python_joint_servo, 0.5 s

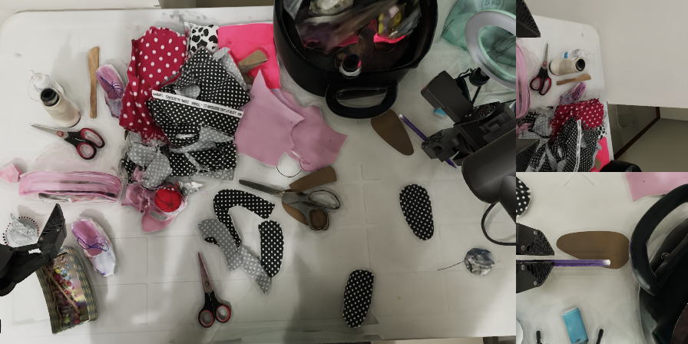R joints -14 -48 22 -105 -3 76 47, 423 -367 46, 18 12 -98, 60 -80 1, 8. L joints 21 13 28 -155 -6 71 -48, 378 331 254, 80 -21 -56, -27 -96 -3, 108. Camera 224 0 1029, 18 -2 -98, -12 -99 0
right.servo_j([-0.252, -0.840, 0.387, -1.825, -0.059, 1.325, 0.818])
right.gripper.move(0.008)
left.servo_j([0.370, 0.219, 0.492, -2.698, -0.113, 1.246, -0.844])
left.gripper.move(0.108)

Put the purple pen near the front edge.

right.servo_j([-0.214, -0.952, 0.473, -1.934, -0.050, 1.186, 0.888])
right.gripper.move(0.000)
